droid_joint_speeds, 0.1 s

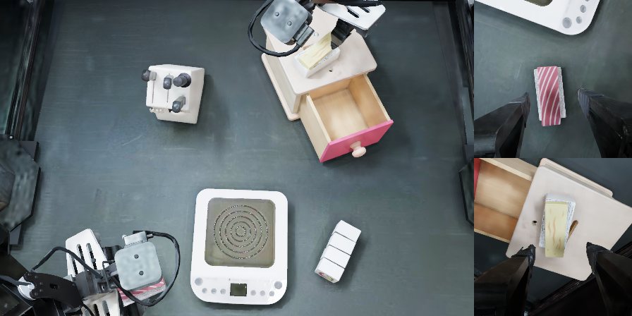R joints -30 11 -9 1 87 -76, 206 -107 191, 0 -1 -100, 69 73 -1, 46. L joints -40 -3 35 30 49 -81, -159 163 86, 15 -39 -91, -93 -37 1, 46. Camera -209 11 777, 34 1 -94, 1 -100 -1

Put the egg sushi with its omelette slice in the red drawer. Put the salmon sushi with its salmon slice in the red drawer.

[0.01, 0.02, -0.02, -0.01, 0.00, 0.01, 0.23, 0.01, 0.00, 0.00, 0.00, 0.00, 0.01, 0.24]
